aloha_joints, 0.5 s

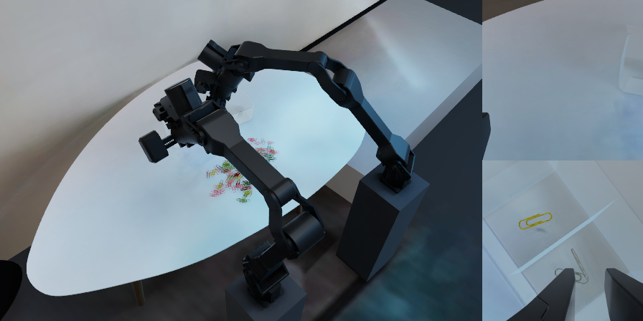R joints 28 134 123 -51 0 -15, 500 17 100, 42 23 -88, 65 -75 11, 14. L joints -2 70 73 -44 0 -1, 353 241 267, 75 -2 -66, -2 -100 1, 86. Camera -321 611 1077, 48 -42 -77, -66 -75 0
[-0.027, 1.223, 1.275, -0.768, 0.002, -0.010, 1.00, 0.490, 2.331, 2.154, -0.897, -0.004, -0.255, 0.16]

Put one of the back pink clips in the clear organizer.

[-0.027, 1.223, 1.275, -0.768, 0.002, -0.010, 1.00, 0.489, 2.336, 2.221, -0.955, -0.004, -0.256, 0.15]
